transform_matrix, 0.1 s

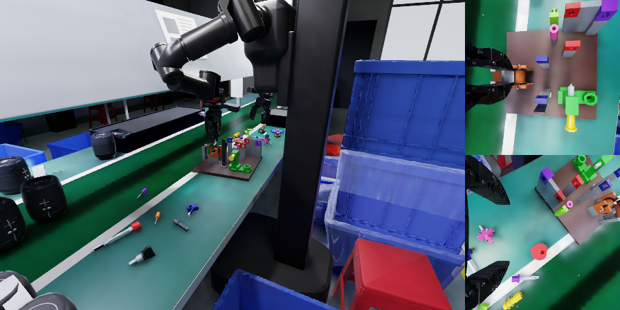R 136 -301 156, 17 25 -95, 82 -57 0, 105. L 247 36 136, 4 1 -100, -11 99 0, 24. Camera -341 1039 533, 40 -83 -38, -90 -43 0
right matrix: 0.543 0.822 0.172 0.136 0.781 -0.570 0.254 -0.301 0.307 -0.004 -0.952 0.156; gripper: 0.105
left matrix: -0.993 -0.114 0.041 0.247 -0.114 0.994 0.006 0.036 -0.042 0.001 -0.999 0.136; gripper: 0.024

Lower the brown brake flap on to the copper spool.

right matrix: 0.543 0.822 0.171 0.136 0.782 -0.569 0.254 -0.301 0.306 -0.004 -0.952 0.156
left matrix: -0.994 -0.113 0.006 0.237 -0.113 0.994 -0.002 0.035 -0.005 -0.002 -1.000 0.125; gripper: 0.000
